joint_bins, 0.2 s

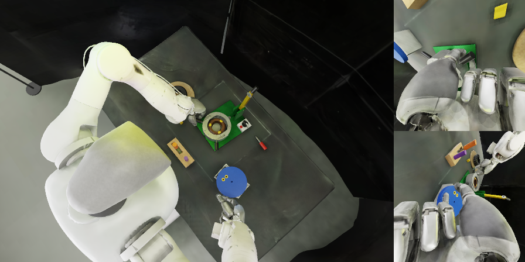R joints 165 -39 -120 134 11 -4 5, 250 -248 154, -7 84 -54, -23 52 82, 28, tips -49 -77 198, -46 -112 197, -27 -77 97, -7 -79 92, 11 -87 82. L joints 115 -22 -57 102 -31 -19 -35, 418 92 57, -21 -17 -96, 90 36 -26, 22, tips -46 78 194, -47 108 193, -27 78 99, -5 79 94, 13 85 84. Camera 222 -158 1119, 14 19 -97, 75 -66 -2

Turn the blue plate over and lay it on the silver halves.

124 105 103 120 136 144 148 81 128 128 128 128 128 128 128 128 128 128 128 128 128 128 128 128 128 128 128 128 128 128 63 128 128 128 128 128 128 128 128 128 128 128 128 128 128 128
